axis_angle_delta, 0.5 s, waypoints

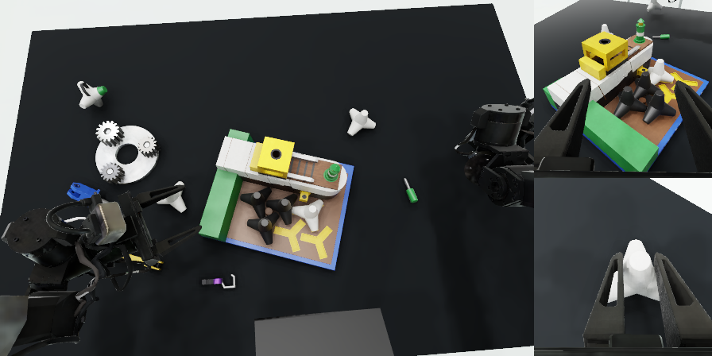R 473 -462 72, 49 -71 -51, -81 -58 4, 22. L 346 161 179, 37 -92 -9, -93 -37 -3, 63. Camera 230 41 677, 30 -2 -95, -7 -100 0

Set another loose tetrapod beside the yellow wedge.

right position: -2.3 11.6 7.3; rotation: 0.22 0.20 0.95 23.6; gripper: 0.0
left position: 0.0 0.0 0.0; rotation: 0.02 -0.99 -0.10 0.1; gripper: 6.3
